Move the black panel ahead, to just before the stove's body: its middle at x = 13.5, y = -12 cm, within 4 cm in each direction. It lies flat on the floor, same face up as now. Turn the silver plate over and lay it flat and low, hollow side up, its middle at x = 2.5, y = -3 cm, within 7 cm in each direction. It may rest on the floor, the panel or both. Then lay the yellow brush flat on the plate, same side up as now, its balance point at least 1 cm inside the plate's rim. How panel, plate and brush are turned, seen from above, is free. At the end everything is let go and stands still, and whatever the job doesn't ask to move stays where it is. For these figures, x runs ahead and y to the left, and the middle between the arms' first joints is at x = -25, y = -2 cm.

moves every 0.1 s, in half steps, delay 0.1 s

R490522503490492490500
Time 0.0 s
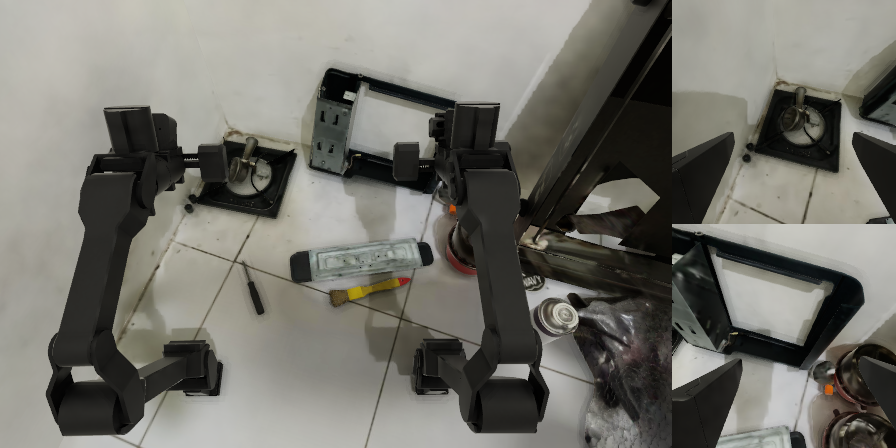C561 R545641368501562578600498501087 L428642368497563577600500503087

R476546506481482482500
R460578503467468467500
R449600499460458458500
R443606491455448452500
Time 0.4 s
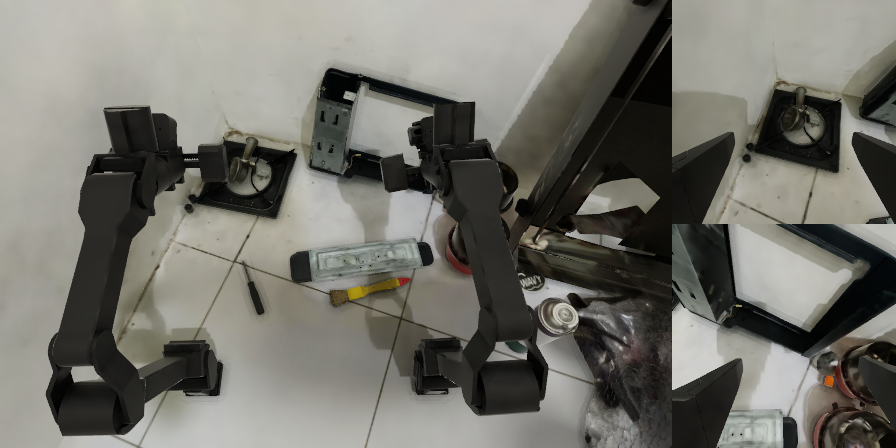C561 R538652369499574567597484519086 L428642368497563577600500503086

R446602486456446453500
R450594475457444455500
R454590470457444455500
R457584465457440455500
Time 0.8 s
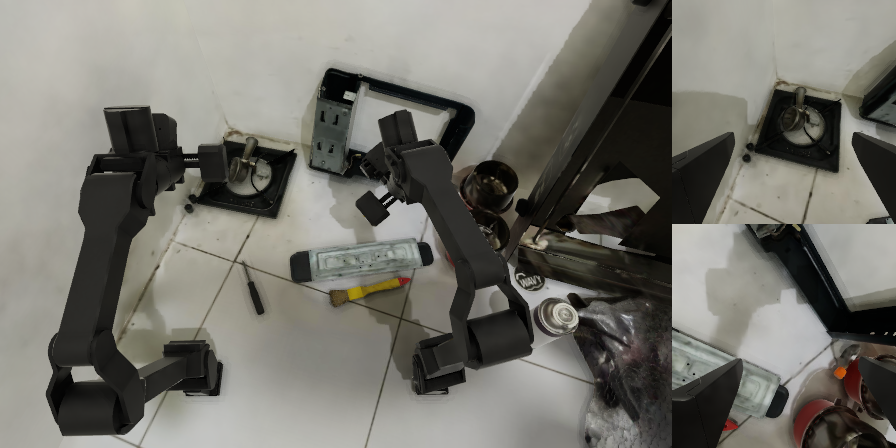C561 R528673364505591541573468561086 L428642368497563577600500503086

R461578462458438456500
R464572457458438459500
R470568455457438458500
R474558454458436459500
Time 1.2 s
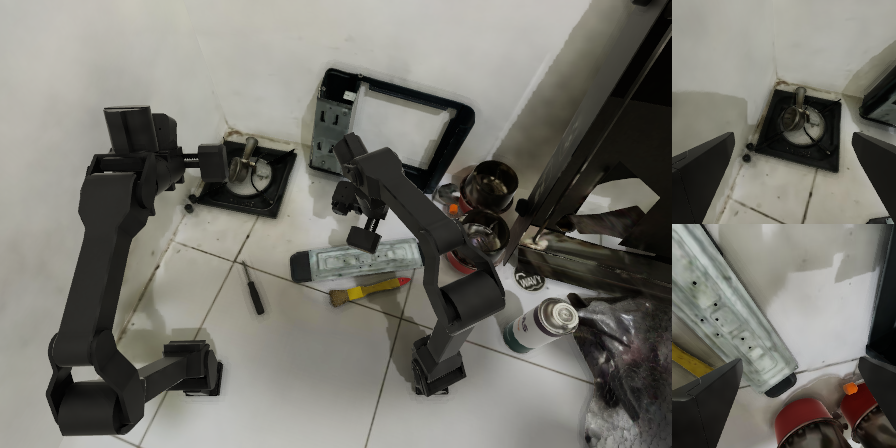C561 R519690354523596515524479595086 L428642368497563577600500503086

R477554454459436461500
R485540464468450469500
R490526475476464478500
R496510488490484490500
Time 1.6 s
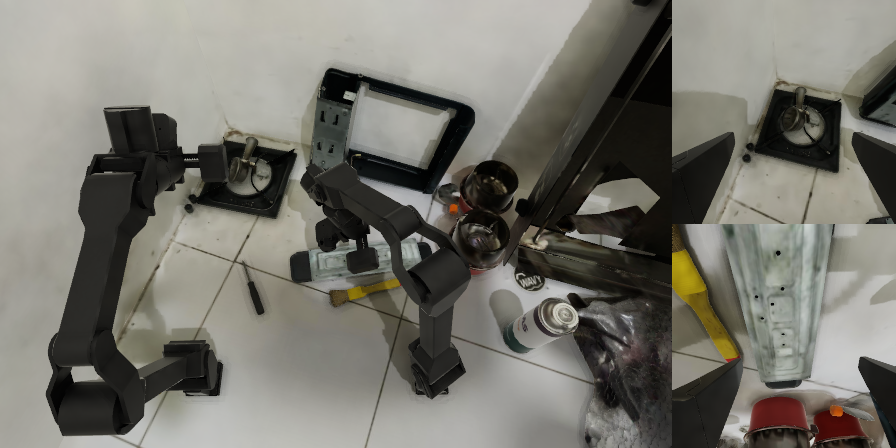C561 R516698347539592506488499599086 L428642368497563577600500503086

hold
hold
hold
hold
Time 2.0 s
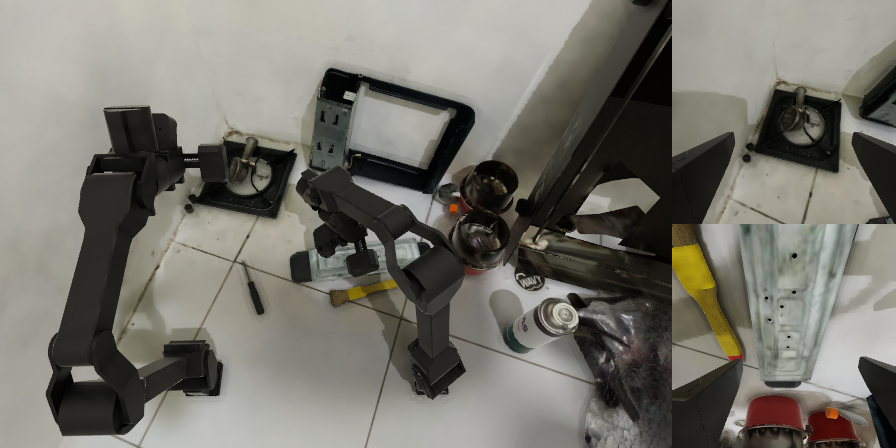C561 R516699346541591505483503598086 L428642368497563577600500503086

R507518502500504500500
R513536500500506500500
R520550497500508497500
R522554496500508497500
R518544496500506497500
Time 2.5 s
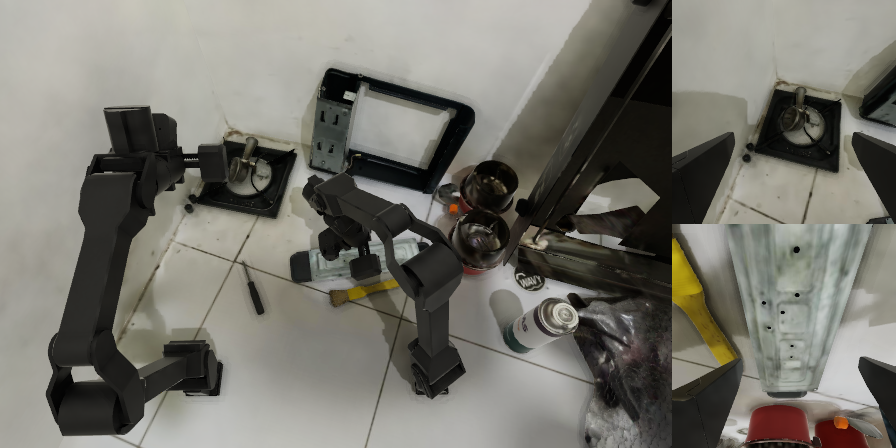C561 R519706346542591503487503599086 L428642368497563577600500503086

R514532499
R512524499
R512524499
R506514501
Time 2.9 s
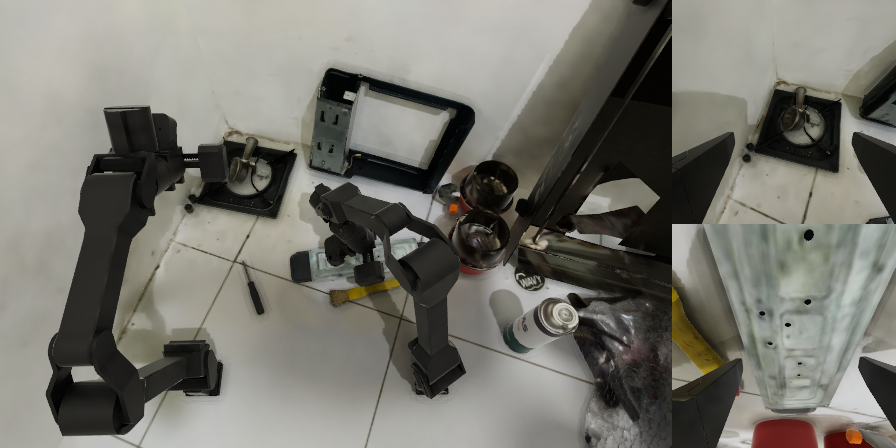C561 R522713345543590502489503599086 L428642368497563577600500503086

R503504500
hold
hold
R498500501500500500478
R498500501500500500478
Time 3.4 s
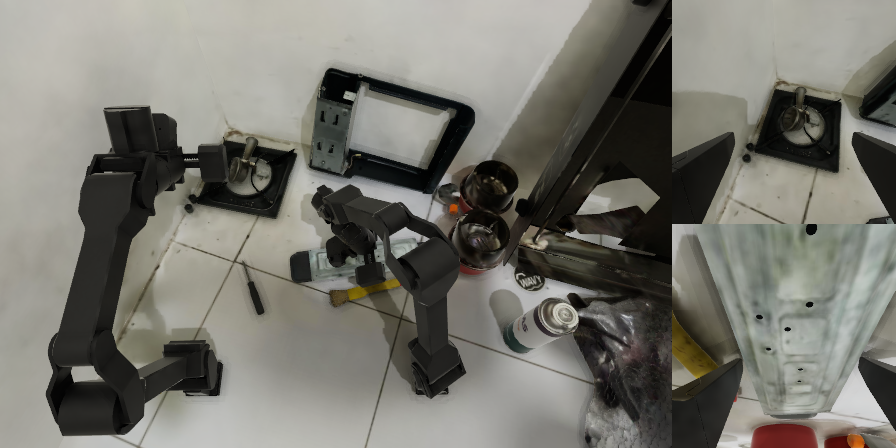C561 R522714346543590503489502599082 L428642368497563577600500503086

R500500500500500500488
R500500500500500500490
R502500499500500500490
R500500500500500500490
R499480498
R497458502
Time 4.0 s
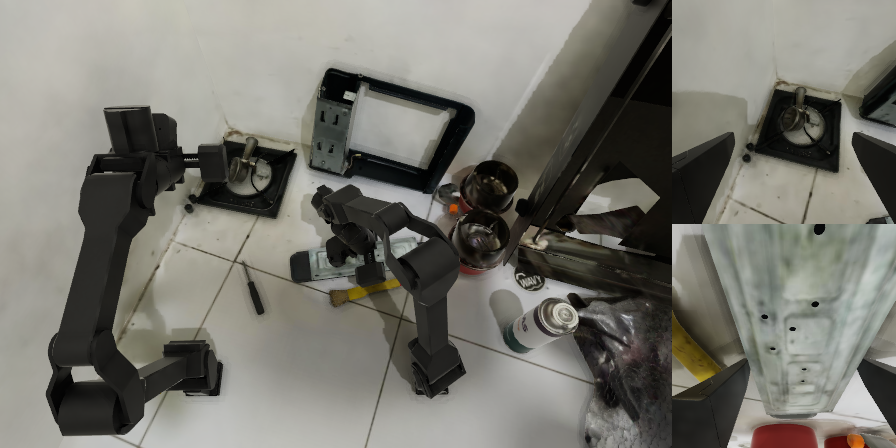C561 R522713346543590503489502599075 L428642368497563577600500503086

R480448503508496517490
R462448504517492532490
R445448505526484543490 L510494487505496486500
R438448505530480548490 L520488474512492473500
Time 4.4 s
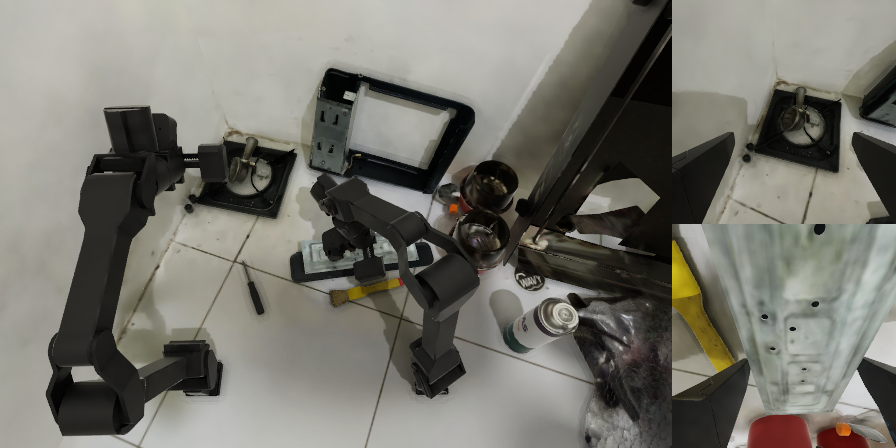C561 R517703346530595511486493599075 L428642368498563578600499504086

R436442502531476549490 L533480451519486450500
R436438499532474548490 L544476436524484433500
R441430495533472545490 L548478428524486423500
R443426491534472544490 L548484428521490423500
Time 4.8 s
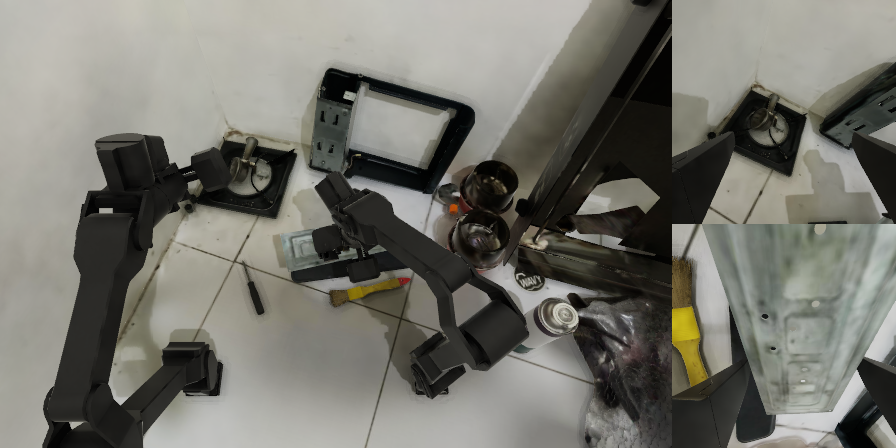C561 R505692346494594534477466591075 L435638358509551586592463512086

R447420483536470543490 L552490427517498421500
R448418479538468542490 L556494426514504421500
R455412472541468539490 L566500426508516425500
R460410465542468538490 L574502425503526429500
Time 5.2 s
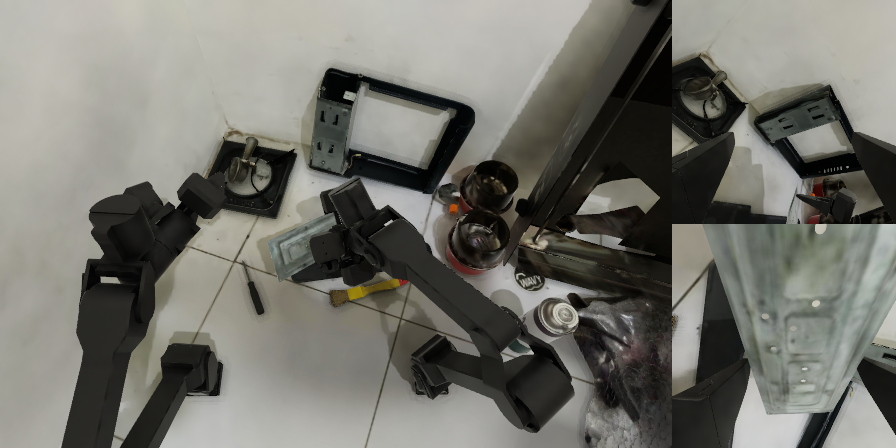C561 R494676343459576551474437573075 L446636344530530591559420507086

R467408457544466537490 L579506423498536438500
R470408452544466534490 L585508421494544446500
R479408443546466533490 L586508415492552461500
R484408437547466532490 L585506411491558469500
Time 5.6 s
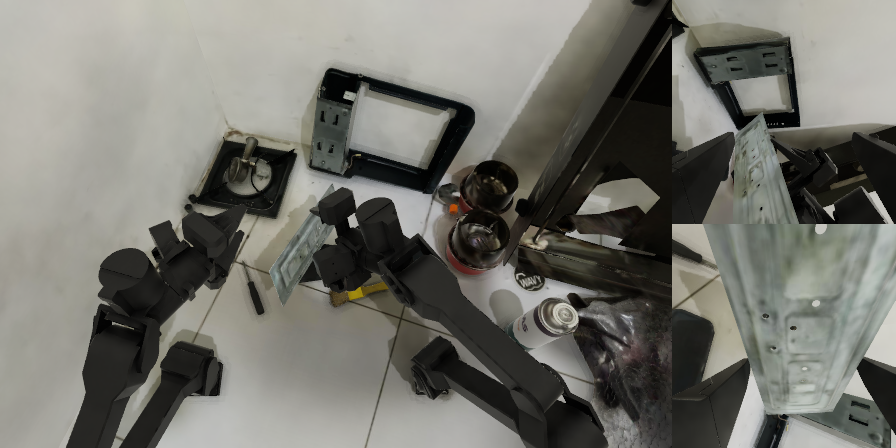C561 R488658335431545556479413544075 L462636328560513579522403499086

R493414432549468530490 L575504404489558476500
R498418426551470529490 L568506402488558479500
R503440439540478522490 L545504422491544485500
R504458454529484515490 L529504442493532491500
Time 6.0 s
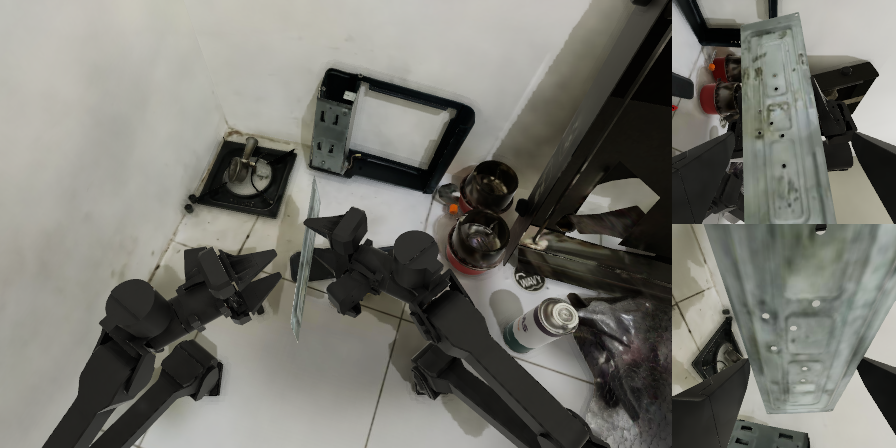C561 R486641322413511549493401510075 L477637308587504549504400500086

R503482478513492507490 L511500471498516497500
R499494493 L503500490499506498500
hold
hold
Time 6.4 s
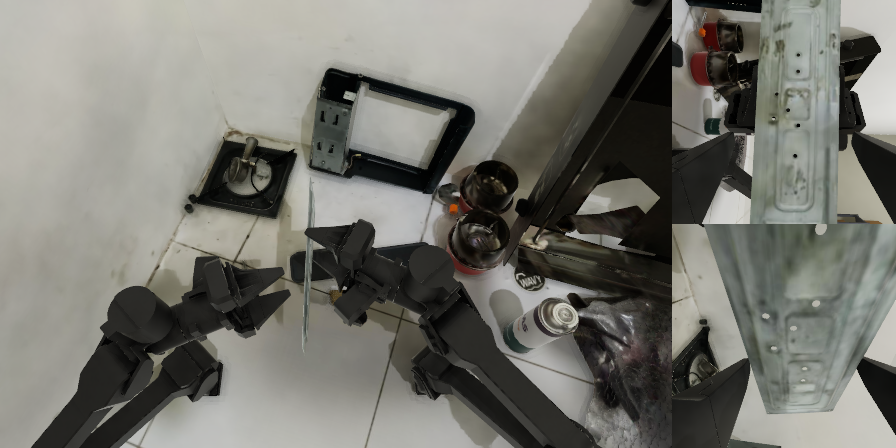C561 R487637318410502545498400500075 L480637303592502540502400502086

hold
L516494505504504499500
L533492510506508498500
L537492512506508498500
L531496511503506500500
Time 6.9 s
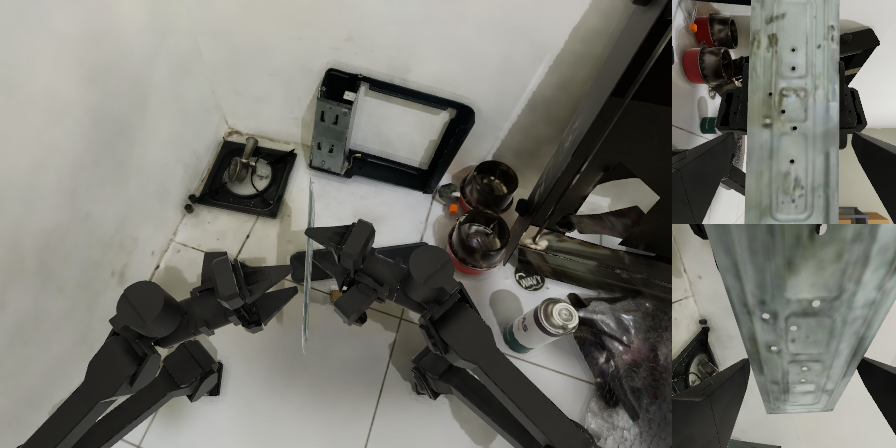C561 R487637318410502545498400500075 L484636304593500536501400500086

L527500509501506502500
L526500510
L515500506
L506500501
